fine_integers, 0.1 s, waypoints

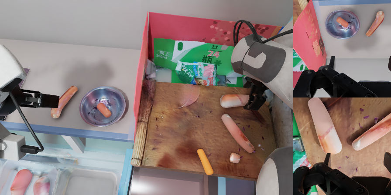R 585 -283 186, 1 6 -100, -100 5 -1, 87. L 349 297 413, 48 -3 -88, 1 100 -3, 87. Camera 112 0 882, 51 8 -85, 16 -99 0
58456,-28319,18613,-21267,22365,578,8692,34920,29736,41339,-17,26419,-455,8715

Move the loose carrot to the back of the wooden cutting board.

62642,-29172,15613,-23734,20246,282,8692,34920,29736,41339,-17,26419,-455,8715
